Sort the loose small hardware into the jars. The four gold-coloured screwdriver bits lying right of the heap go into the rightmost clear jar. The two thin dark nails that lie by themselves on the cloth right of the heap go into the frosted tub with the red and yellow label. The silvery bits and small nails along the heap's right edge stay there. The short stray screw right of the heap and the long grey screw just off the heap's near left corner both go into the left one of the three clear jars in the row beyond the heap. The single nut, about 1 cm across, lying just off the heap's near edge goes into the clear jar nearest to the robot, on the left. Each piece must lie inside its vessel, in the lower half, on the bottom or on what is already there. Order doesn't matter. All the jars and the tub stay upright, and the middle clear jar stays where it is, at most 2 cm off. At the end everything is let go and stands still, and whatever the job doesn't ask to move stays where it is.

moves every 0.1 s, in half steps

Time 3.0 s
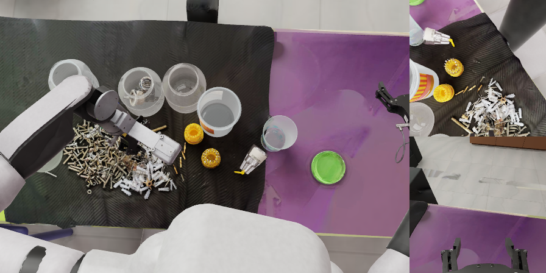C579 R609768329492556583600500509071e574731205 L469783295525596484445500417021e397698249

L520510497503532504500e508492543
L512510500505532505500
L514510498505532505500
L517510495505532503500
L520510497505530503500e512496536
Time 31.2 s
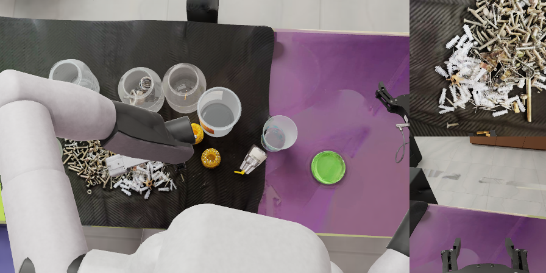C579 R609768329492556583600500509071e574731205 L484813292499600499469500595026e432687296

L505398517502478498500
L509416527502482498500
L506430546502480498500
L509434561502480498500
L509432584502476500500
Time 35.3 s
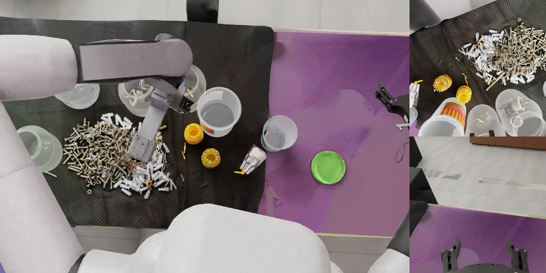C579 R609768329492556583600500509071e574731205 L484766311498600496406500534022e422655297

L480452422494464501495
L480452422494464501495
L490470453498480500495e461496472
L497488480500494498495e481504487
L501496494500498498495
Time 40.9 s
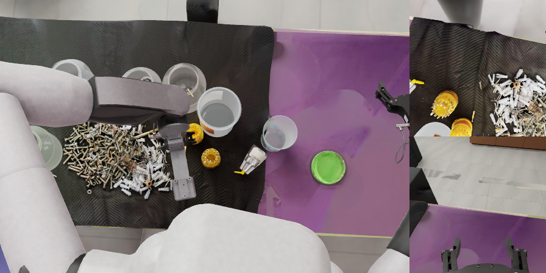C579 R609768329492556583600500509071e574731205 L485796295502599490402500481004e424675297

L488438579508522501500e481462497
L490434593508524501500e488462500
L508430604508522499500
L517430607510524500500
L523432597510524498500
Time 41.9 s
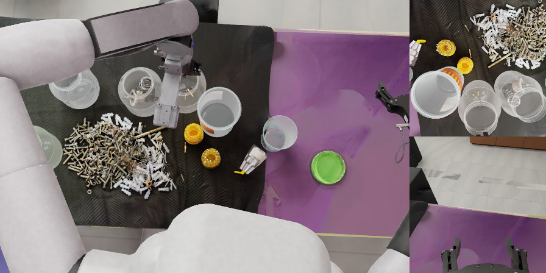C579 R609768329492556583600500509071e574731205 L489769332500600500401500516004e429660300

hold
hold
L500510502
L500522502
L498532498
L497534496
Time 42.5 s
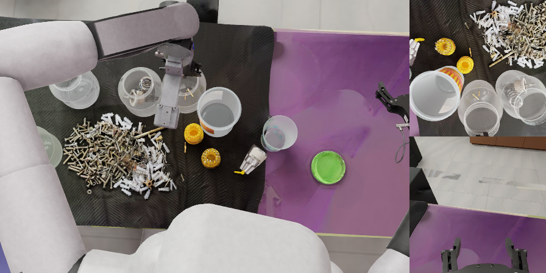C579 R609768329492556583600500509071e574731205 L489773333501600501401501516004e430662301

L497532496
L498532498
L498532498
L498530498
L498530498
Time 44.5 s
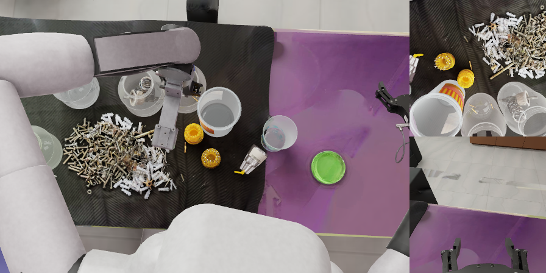C579 R609768329492556583600500509071e574731205 L489773321500600500402500521013e427661299

L498438397500514498500
L498438399500514498500
L498460433500508500500
L501482469
L497494492
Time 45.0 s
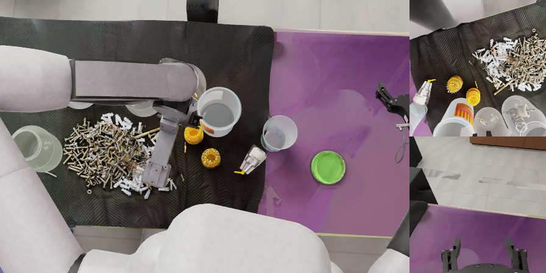C579 R609768329492556583600500509071e574731205 L489763304500600501404500528013e420656296

hold
hold
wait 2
L500516500e507508503
L501554504498498500500e519528513
L501604504496494501500e536554520
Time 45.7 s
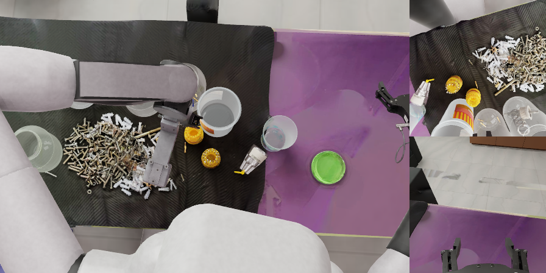C579 R609768329492556583600500509071e574731205 L489767305501600501404501528013e421658296

L497646496496494503500e550580522
L495670483e558598516
L494674467496502503500e558606506
L492658457498504502500e554600495
L494626456500506500500e543582488
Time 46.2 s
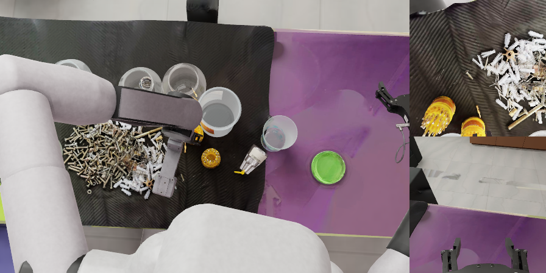C579 R609768329492556583600500509071e574731205 L489809301500600500404500527013e434681299

L498578466e527552489
L499532484e513524494
L502508498
hold
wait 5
L502506500
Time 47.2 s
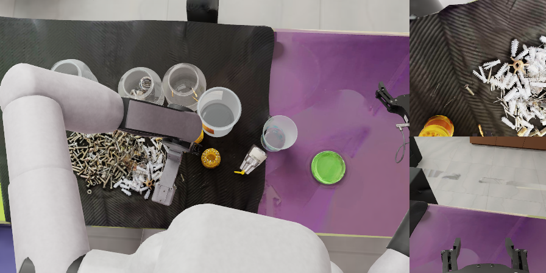C579 R609768329492556583600500509071e574731205 L488816298500600500404500529013e437687298

L502510500
L502510498
L500510498e490520488
L500510498e487522486
L497510496
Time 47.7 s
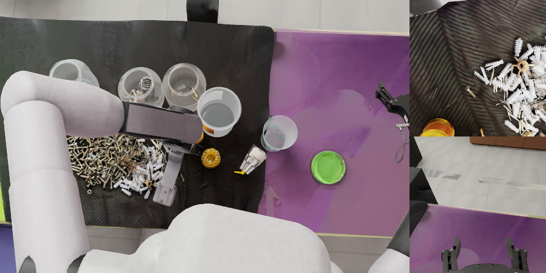C579 R609768329492556583600500509071e574731205 L489818298501600500404501529013e436690296

L498508498
L498508500
L502508500
L500510500
L500510498e497514492
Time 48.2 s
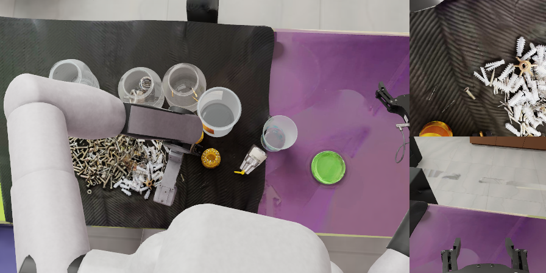C579 R609768329492556583600500509071e574731205 L489821298501600500404500529013e437692295

L500506498e494514491
L497506496
L498506500
L498504500500500502495
L498504500500500502495
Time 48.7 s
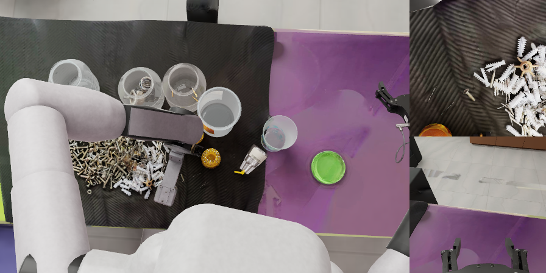C579 R609768329492556583600500509071e574731205 L489822298500600500404500529009e437693294

L500504498500500500495
L500504498500500500495
L500502498500500500495
hold
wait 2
L499480494498500500508
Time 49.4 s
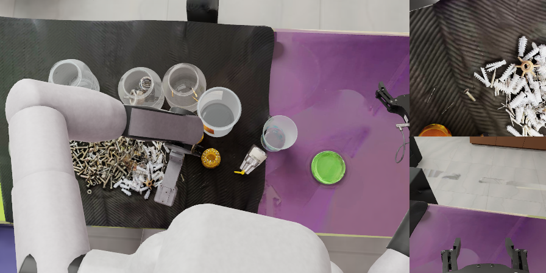C579 R609768329492556583600500509071e574731205 L489822297500600500404500529003e436693295

L498458490
L500426500500508500500
L501408508502516498500
L501398530502520498500
L498396545500522500500
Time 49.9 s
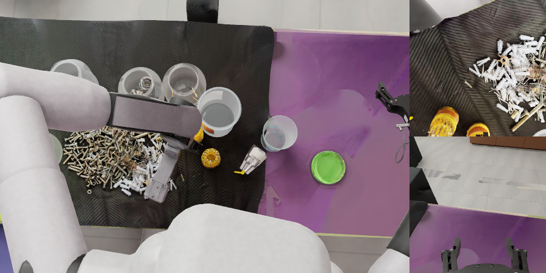C579 R609768329492556583600500509071e574731205 L488802299500600499408500540004e430681297

L502400569502524500500
L502404583504524499500
L502410591504524499500
L502416595502524500500
L501422599502522500500
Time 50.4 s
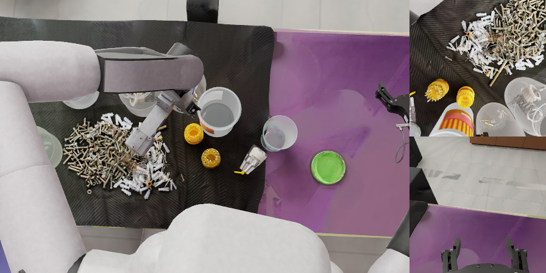C579 R609768329492556583600500509071e574731205 L489782316500600499419501558004e429666300

L503426599504522499500
L501444577504516499500
L502460557502510500500
L501480526
L502492512e509486503
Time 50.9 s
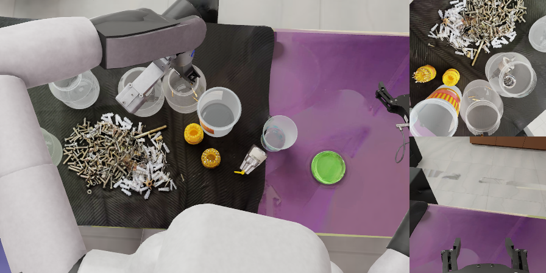C579 R609768329492556583600500509071e574731205 L489770332500600500427500569004e431660301

Le507488503
L496498503
hold
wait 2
L498510500
L498524500
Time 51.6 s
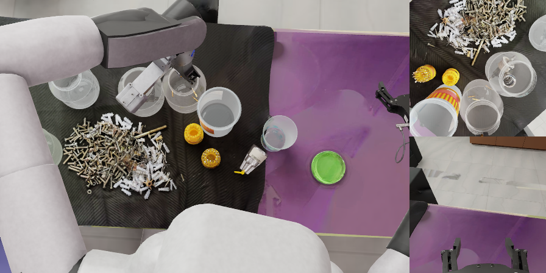C579 R609768329492556583600500509071e574731205 L489770333500600500427500569004e432659302

L496532499
L496532499
L496530499e517504505
L498530498e519504505
L494530503
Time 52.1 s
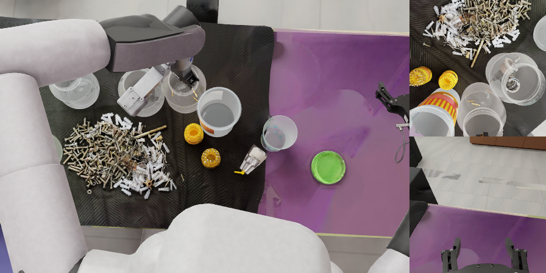C579 R609768329492556583600500509071e574731205 L488778333501600500427500569004e435662303

L496530503
L498530498
L500530498
L498524498
L497518496
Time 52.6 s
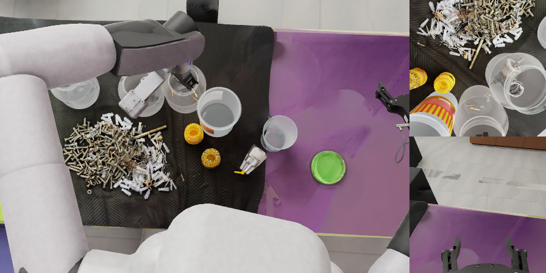C579 R609768329492556583600500509071e574731205 L488785333500600500427500569004e437666303

L500516498
L500514498500500500514
L500510498500500500506
L500504500
L500500500
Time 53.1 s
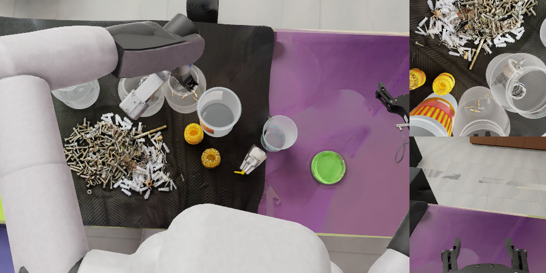C579 R609768329492556583600500509071e574731205 L488787333501600500427500569010e438667303

L497476496
L497452492
L490444475500504500500
L485450458500508500500
L473448430500510500500
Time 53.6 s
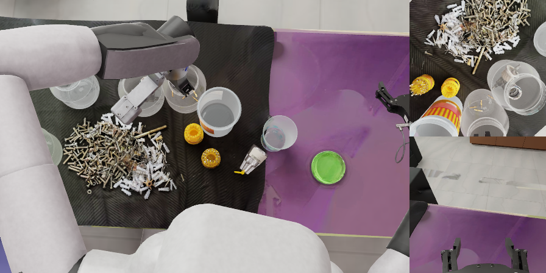C579 R609768329492556583600500509071e574731205 L485776326500600500430500571010e430660301

L464442413500510500500
L463438407500512500500
L466440411500512500500
L480464447500506498500
L495488483e481502487
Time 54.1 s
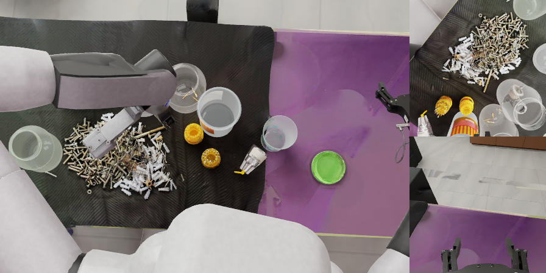C579 R609768329492556583600500509071e574731205 L478764308500600500435500576010e416652293

hold
hold
hold
hold
L502512498e507506505
L510546490499500504500e525526518
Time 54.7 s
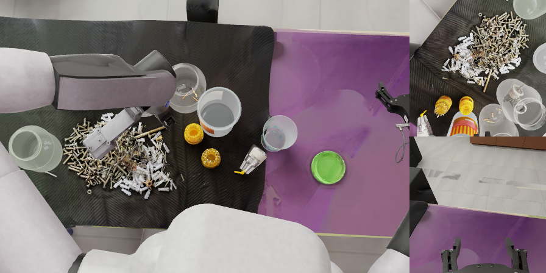C579 R609768329492556583600500509071e574731205 L478766308500600501435500576010e417655294

L522592478e549558534
L537630455499502504500e567586537
L548652427e582612530
L559660396e588628515
L566650379e587632497
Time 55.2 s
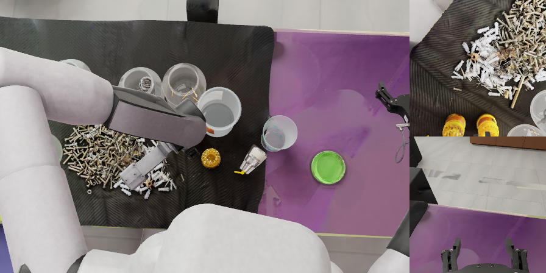C579 R609768329492556583600500509071e574731205 L490800294498600502435497576010e433677300

L567626372495502497500e578620480
L559592386497500494500e560594473
L536554425e537558479
L515522467e517524491
L505506495
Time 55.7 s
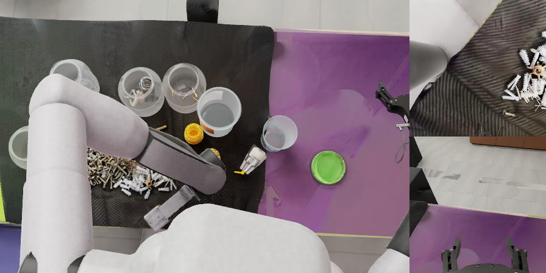C579 R609768329492556583600500509071e574731205 L500816275500600500435500576010e445695296

hold
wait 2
L502504502
L502510502
L502512502
L502510502
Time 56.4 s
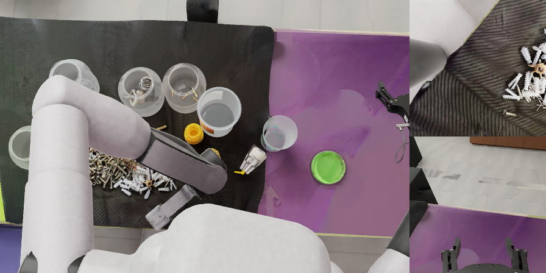C579 R609768329492556583600500509071e574731205 L501818275500600500435500576010e446696295

L502510502e490514490
L500510500e488516488
L500510498
L500506500
L500506500
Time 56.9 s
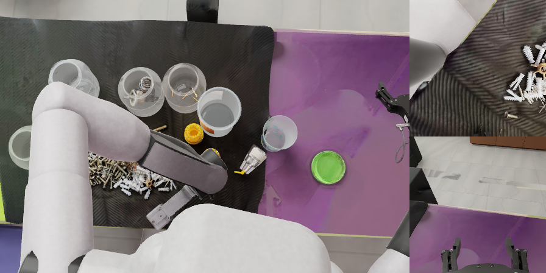C579 R609768329492556583600500509071e574731205 L501820276500600501435499576010e445698294

L500508500
L500508500
L500508498
L500508498
L500508498
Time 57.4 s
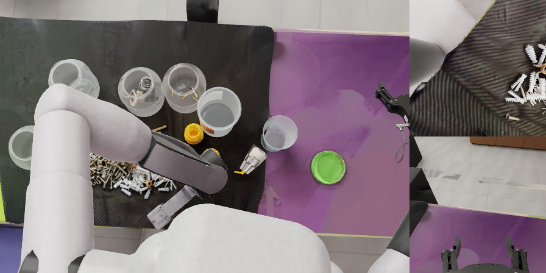C579 R609768329492556583600500509071e574731205 L501821276500600500435500576010e446699293

L500508500e495510493
L500504498e493508493
L498504498
L498504500
L498504500
L498504500
L498504500
L498504498
L498504500
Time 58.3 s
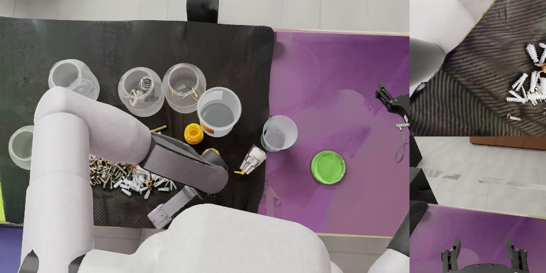C579 R609768329492556583600500509071e574731205 L501822276500600500435500576008e445700292

L498504500500500500495
L498504498500500500495
hold
hold
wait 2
L500494498
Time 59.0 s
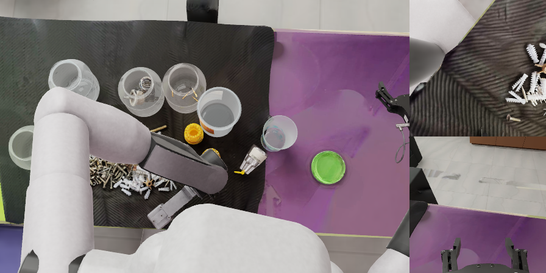C579 R609768329492556583600500509071e574731205 L501822276500600500435500576000e445700292

L500486498
L498470502
L499458504
L501472506
L503490504
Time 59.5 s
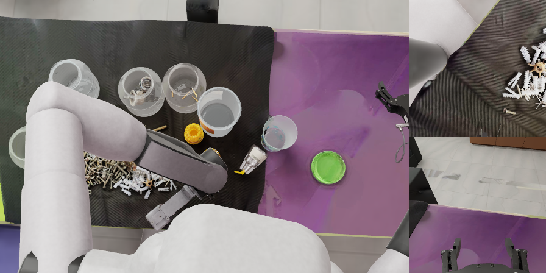C579 R609768329492556583600500509071e574731205 L501816275500600500435500576000e443697294

hold
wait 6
L501476506
L502452510
L509426539500506498500
L513412561500512498500
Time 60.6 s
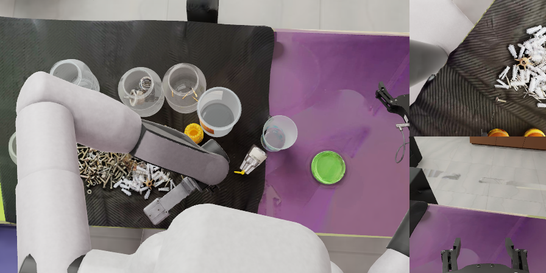C579 R609768329492556583600500509071e574731205 L501808277499600499437501578001e440692296

L520406582504512497500
L520408582502514498500
L521412584502514500500
L519412586504512499500
L520420590504512497500
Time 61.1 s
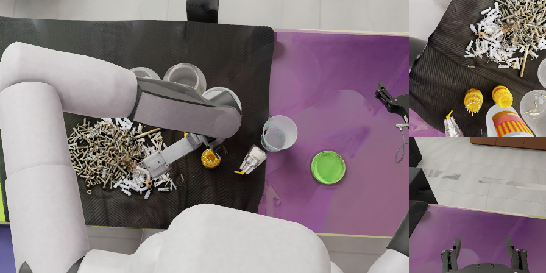C579 R609768329492556583600500509071e574731205 L506783298500600499449501586001e440674302

L521426594502512500500
L515446576502508500500
L516462556504506499500e522454510
L506484525e517466507
L501494516
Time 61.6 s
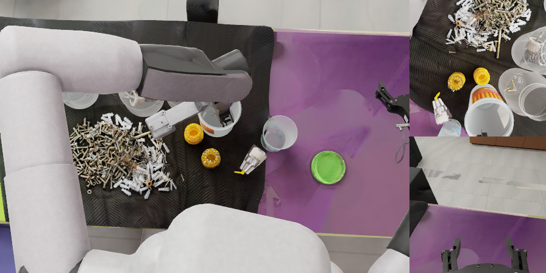C579 R609768329492556583600500509071e574731205 L509772312500600500454500589001e443665304

hold
hold
hold
L503512506
L506522511
L506528511
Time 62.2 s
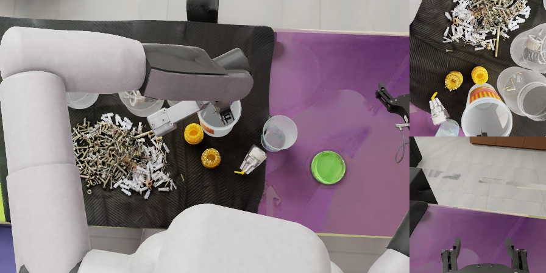C579 R609768329492556583600500509071e574731205 L509775314500600501454499589001e444666305

L506528511e529494505
L508526511e531490505
L505522519
L505524517
L506528511
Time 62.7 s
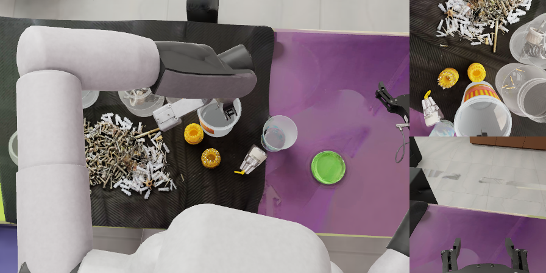C579 R609768329492556583600500509071e574731205 L511781318500600500454500589001e450667305

L505520505e523496502
L502520502e523496502
L499524508
L501530506
L502532502
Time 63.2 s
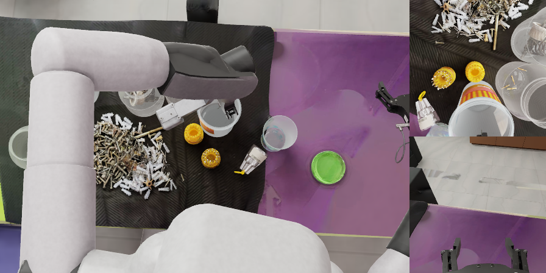C579 R609768329492556583600500509071e574731205 L512786319500600500454500589001e454668305

L502524500
L500522500
L500524498
L499524496
L499520496
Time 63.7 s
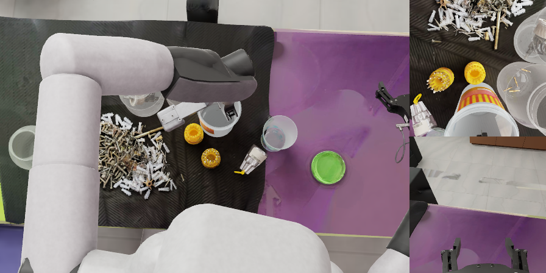C579 R609768329492556583600500509071e574731205 L512792319500600500454500589001e457672305

L500514498500500500509
L500510498500500500509
L500504498498500498507
L500500498
L498478502
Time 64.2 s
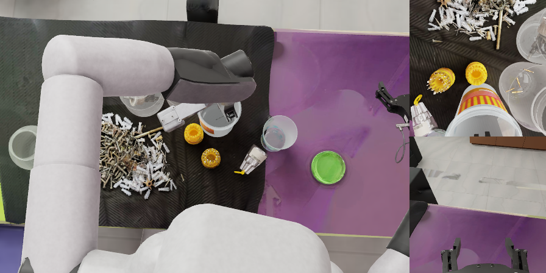C579 R609768329492556583600500509071e574731205 L512793319500600499454501589009e456672305

L498456502
L495446497
L492448491502502500500
L466442465500504500500
L443436441500506500500
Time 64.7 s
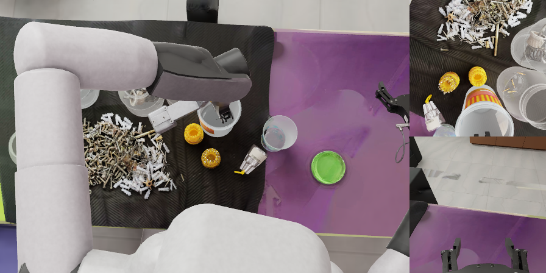C579 R609768329492556583600500509071e574731205 L507780314500600500456500590009e448663305

L429436431
L428438427500504500500
L428438427500506500500
L430438427
L443450441500502498500
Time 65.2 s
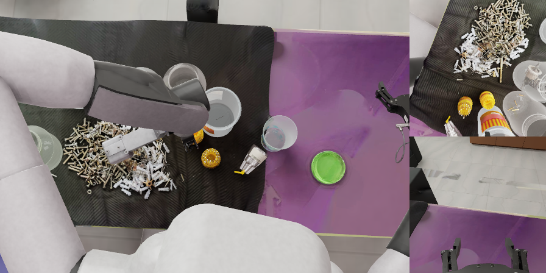C579 R609768329492556583600500509071e574731205 L490764296500600500459500591009e428651299

L458462455
L478480478
L492492491e486506492
Le493508497
hold
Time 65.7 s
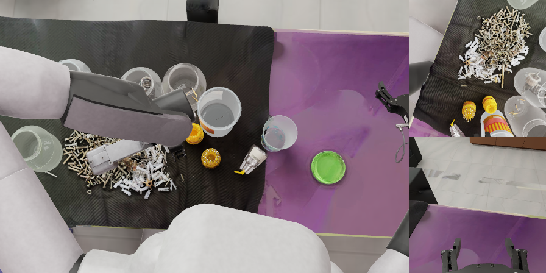C579 R609768329492556583600500509071e574731205 L485761292500600501459500591009e421650296

hold
L502512500e507508505
L507546505498500502500e523530516
L512590510499498504500e546558529
L518628501497496505500e560586532
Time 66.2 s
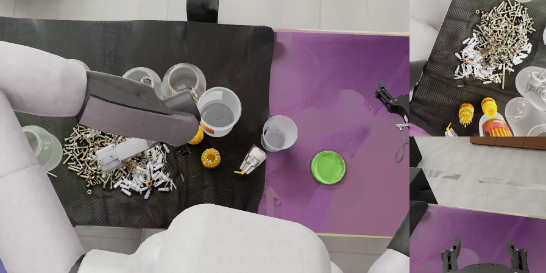C579 R609768329492556583600500509071e574731205 L487769295500600501459499591009e425655299

L524654486497496505500e572608526
L528666465e575622513
L531662446496502501500e573624497
L533644435498506498500e566614484
L530612438497504496500e551590479
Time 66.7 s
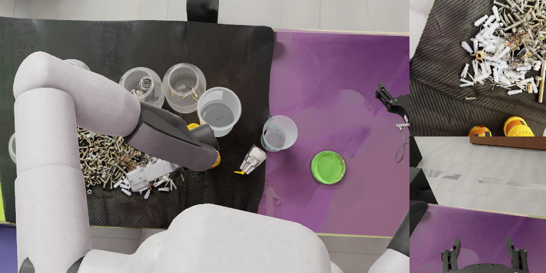C579 R609768329492556583600500509071e574731205 L496810286500600501459499591009e443684300

L518568454e531556482
L507528481e513524492
L503506495
hold
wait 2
L500506500
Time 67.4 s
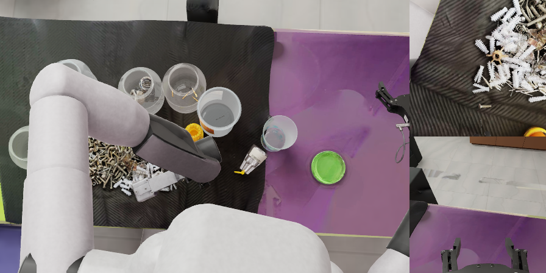C579 R609768329492556583600500509071e574731205 L498816282500600499459500591009e447690298

L500510500
L500512498
L500512498e483524485
L498512498e479526483
L497510496
